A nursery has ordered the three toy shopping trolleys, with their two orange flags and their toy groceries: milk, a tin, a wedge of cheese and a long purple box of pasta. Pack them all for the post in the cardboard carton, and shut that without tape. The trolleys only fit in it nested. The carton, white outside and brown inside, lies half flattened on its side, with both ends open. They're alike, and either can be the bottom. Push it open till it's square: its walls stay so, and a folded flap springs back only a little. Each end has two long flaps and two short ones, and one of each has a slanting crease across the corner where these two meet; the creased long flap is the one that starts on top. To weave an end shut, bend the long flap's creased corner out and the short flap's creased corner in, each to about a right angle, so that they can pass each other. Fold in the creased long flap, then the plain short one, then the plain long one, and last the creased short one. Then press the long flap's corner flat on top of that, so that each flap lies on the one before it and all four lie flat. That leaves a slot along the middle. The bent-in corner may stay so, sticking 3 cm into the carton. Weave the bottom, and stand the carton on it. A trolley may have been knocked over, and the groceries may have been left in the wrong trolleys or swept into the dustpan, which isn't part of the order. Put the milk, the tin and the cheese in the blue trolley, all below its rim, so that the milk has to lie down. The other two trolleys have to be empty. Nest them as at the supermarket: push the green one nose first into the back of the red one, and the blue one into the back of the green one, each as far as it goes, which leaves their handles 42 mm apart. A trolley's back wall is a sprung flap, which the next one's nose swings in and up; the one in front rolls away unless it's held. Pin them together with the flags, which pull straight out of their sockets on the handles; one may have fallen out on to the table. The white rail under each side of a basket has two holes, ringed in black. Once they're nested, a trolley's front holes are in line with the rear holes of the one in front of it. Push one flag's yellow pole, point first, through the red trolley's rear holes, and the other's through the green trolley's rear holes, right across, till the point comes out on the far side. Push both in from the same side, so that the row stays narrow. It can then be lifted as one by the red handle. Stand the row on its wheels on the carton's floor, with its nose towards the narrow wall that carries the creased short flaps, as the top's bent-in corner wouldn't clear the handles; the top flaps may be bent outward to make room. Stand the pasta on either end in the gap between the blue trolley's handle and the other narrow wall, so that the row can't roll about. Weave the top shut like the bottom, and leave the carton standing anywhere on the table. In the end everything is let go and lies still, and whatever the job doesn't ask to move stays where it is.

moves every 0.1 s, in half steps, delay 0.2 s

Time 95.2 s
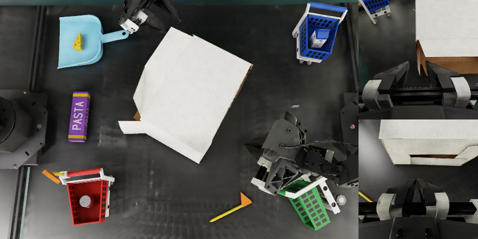C575 R530675284437570533546500589000 L489669354575554463453505412031

L491512494
L491508494
L490506492
L490506492
L490504492
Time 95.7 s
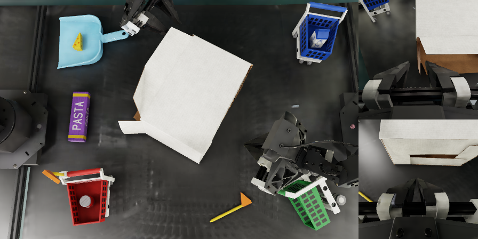C575 R530675284437570533546500589000 L489671354575554463453504412031

L493502495
L496500499
hold
hold
hold
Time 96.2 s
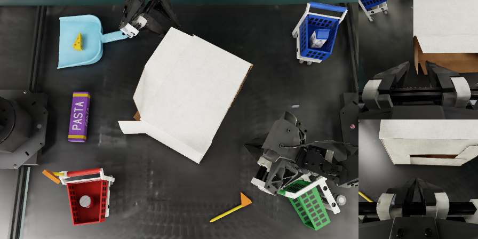C575 R530675284437570533546500589000 L488672353575554462453503412031

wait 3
R459478505491492511500 L510514496
R418454512485484522500 L522532494
R392432528482482529500 L534542486
R385416538485480533500 L545542475
R395406546489476532500 L551536471
R405402554494474532500 L554532472
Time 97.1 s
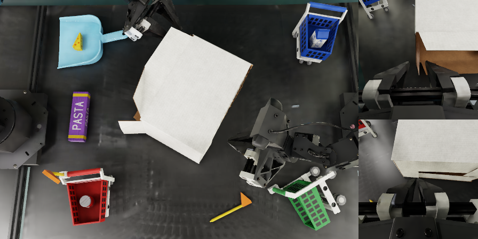C575 R516667287425563519535513593000 L492678352575554463454502411031

R420398569499472530500 L537520483
R433396581502472527500 L523510492
R457402595507472520500 L513502499503502499489
R474404608511472515500 L510500502503502499489
R503418616517474507500 L508498501503502499484
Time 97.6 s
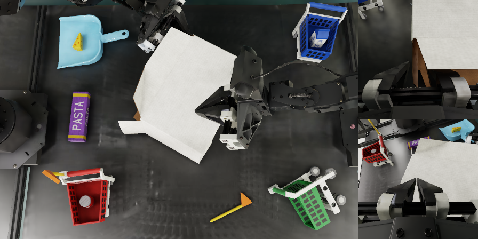C575 R501650302413549500511519598000 L497682349575554462453502411026

R521428619520476499500 L508500501503502499489
R543444617519480490500 L507500499500502500484
R558454614517484485500 L505500498500500500489
R574464610516488483500 L513474490509500515500
R583470605515492480500 L524448484517500528500
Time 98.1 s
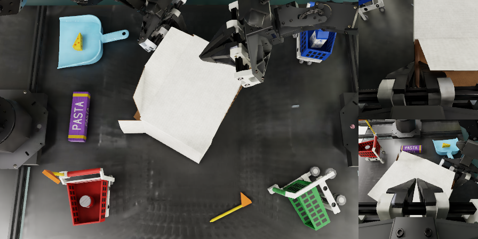C575 R508640326417555491493506600000 L498682349575554462453503412002

R577476593511496478500 L526428478524502536500
R565480580509498478500 L524420477527502535498
R535482551505500487500 L492426493526490532498
R511484526 L464434503525482529498
R496486511 L449438514525476529498
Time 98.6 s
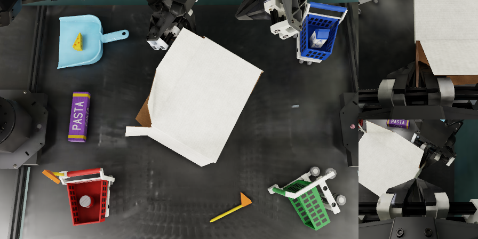C575 R524638344429570492489499599000 L502672344558576470454500411002

R493486508 L445444514522474531498
R492486510 L444452510517476533498
R493488508 L447456509517476533498
R495490507 L452458517517476533498
R496492505 L457456521515476532498
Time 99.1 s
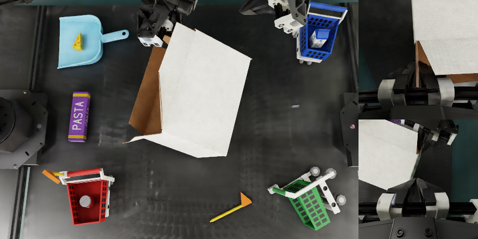C575 R524638344430571492488499599000 L490663346536593491475501403002

R499496504 L457460526513476533498
L458462528512476535498
L461468532510474534498
L463478533507474535498
L463486537505474536498
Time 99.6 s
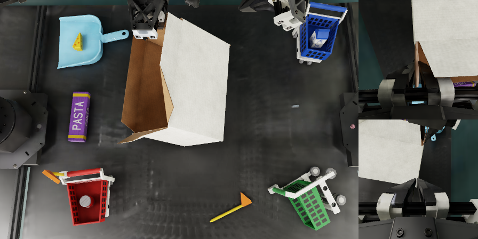C575 R524637345429570493489500599000 L481656349513599501491502400002

L464488541502474538498
L462494547500472537498
L459496553500470537498
L479502552500476539498
L499508549498480542498
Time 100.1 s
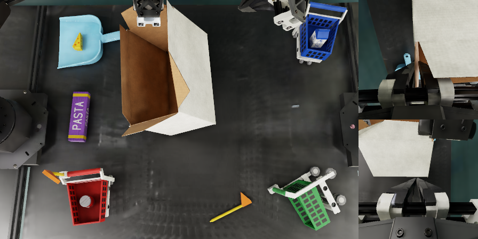C575 R524637345429570493489500599000 L475655355485599500508501400002

L504508534499488530498
L494508519500492517498
L491508511501494507514
L492508510502496505507
L493506508
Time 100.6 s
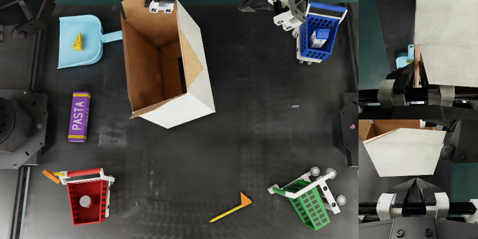C575 R524637345429570493489499599000 L476655360468595496515501401005

L493500508
L493498506
L495498507
L497498503
L497500503500498500506
